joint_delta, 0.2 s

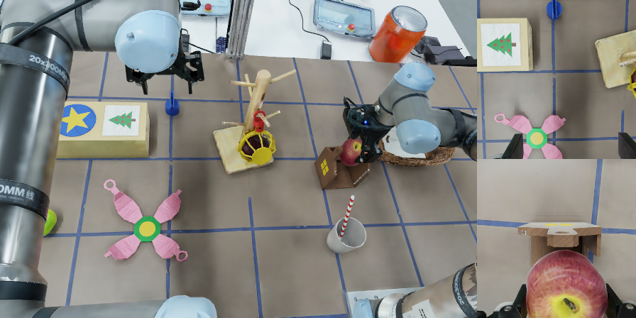R joints 83 -86 114 -120 -89 -101, 493 -299 154, 0 0 -100, 100 7 0, 70. L joints -90 -88 -87 -91 87 -1, 494 232 386, 5 -5 -100, 2 -100 5, 88. Camera 1 199 954, 49 -16 -86, -8 -99 14

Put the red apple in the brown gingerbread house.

R502518520462500502461
